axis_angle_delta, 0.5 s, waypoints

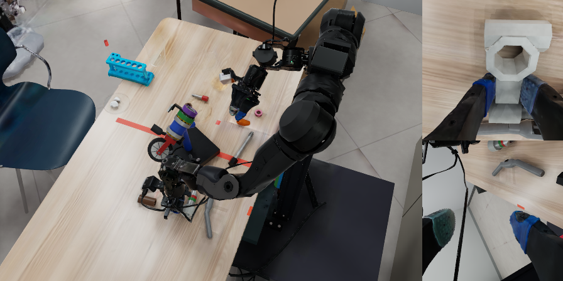R 214 -21 188, 14 87 -48, -13 -46 -88, 48. L 287 240 20, -7 7 -99, 11 -99 -8, 20. Camera -20 739 1240, 21 -52 -83, -93 -38 0

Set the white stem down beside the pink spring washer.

right position: -0.9 1.3 -1.4; rotation: -0.14 0.51 -0.85 2.3; gripper: 4.4
left position: -0.8 -2.8 4.8; rotation: -0.52 -0.84 -0.16 17.4; gripper: 0.0
